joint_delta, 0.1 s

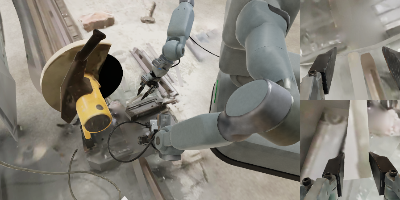R joints -6 65 -78 98 69 -29 36, 409 92 157, 46 40 -80, 83 -51 22, 30. L joints 45 5 45 -106 -28 -8 10, 303 364 206, 41 -40 -82, -89 -38 -26, 55. Camera 148 873 1096, 17 -63 -76, -97 -26 0

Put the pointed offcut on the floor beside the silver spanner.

R574538416515455485438470 L490473486494569475522500
